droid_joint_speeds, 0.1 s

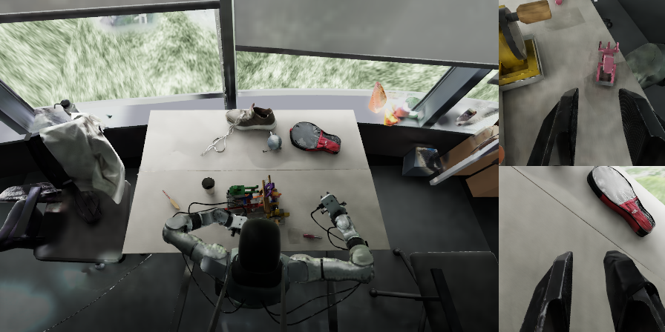R joints -33 -109 63 -9 67 -24 5, 310 -275 153, 85 28 -44, 48 -76 45, 23. L joints -62 74 -88 -20 -43 -11 -36, 156 24 70, -19 -84 -51, -97 24 -3, 29. Camera -92 37 1154, 46 1 -89, 7 -100 2

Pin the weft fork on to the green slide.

[0.00, -0.03, 0.00, -0.04, 0.04, 0.05, -0.10, 0.72, -0.02, -0.25, -0.03, 0.10, 0.04, 0.06, -0.02, 0.63]
